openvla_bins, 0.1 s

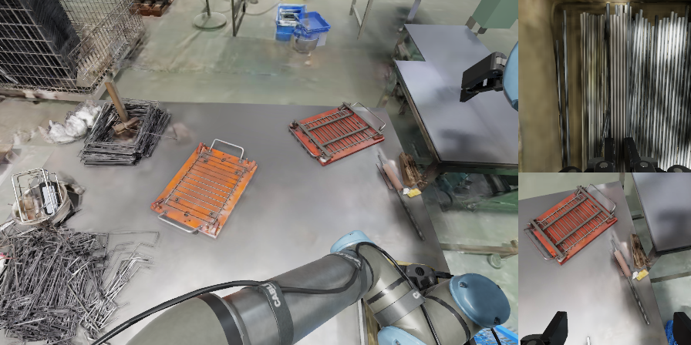R 394 -121 443, 11 15 98, 97 20 -14, 88. L 332 371 652, -1 56 83, 100 8 -4, 12. Camera 768, 0 -60 -80

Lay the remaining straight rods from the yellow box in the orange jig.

128 128 128 128 128 128 255 128 127 127 128 128 128 1
